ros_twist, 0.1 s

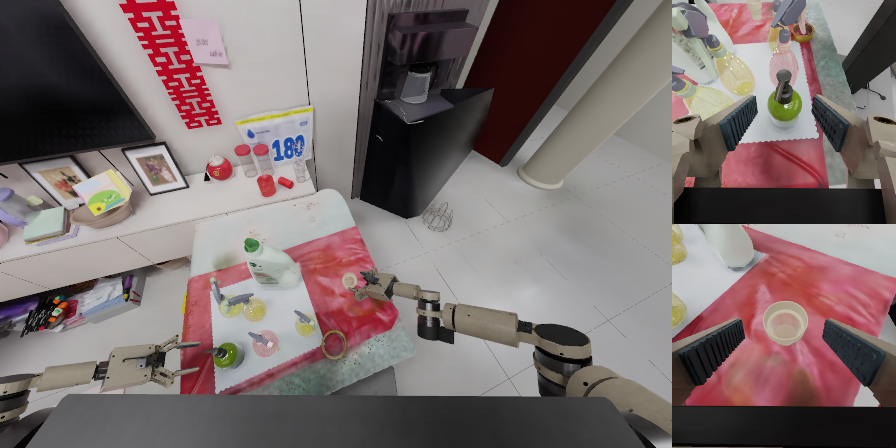R 510 -76 82, 41 57 -71, 81 -59 0, 75. L 247 404 167, 22 -67 -71, -95 -31 0, 57. Base. Camera 173 0 896, 60 0 -80, 0 -100 0

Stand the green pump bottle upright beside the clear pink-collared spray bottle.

finished: true
